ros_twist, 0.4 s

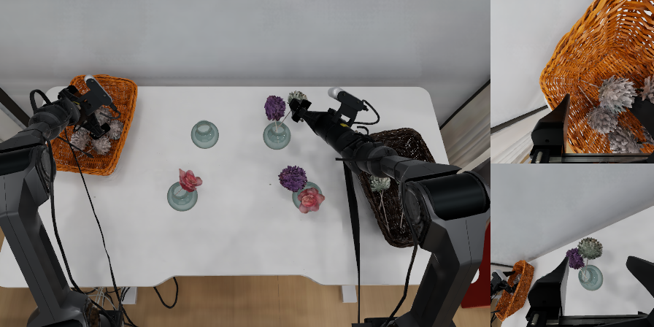R 510 -154 158, 80 34 -50, -1 -81 -58, 99. L 549 439 64, 56 9 -82, -60 -64 -48, 98. Camera 3 5 907, 43 0 -90, 2 -100 1

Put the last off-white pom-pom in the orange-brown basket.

right_twist: {linear: {x: 0.000, y: 0.000, z: 0.000}, angular: {x: 0.00, y: 0.00, z: 0.00}}
right_gripper: {position: 0.099}
left_twist: {linear: {x: -0.024, y: -0.016, z: 0.094}, angular: {x: -0.01, y: 0.00, z: 0.01}}
left_gripper: {position: 0.100}
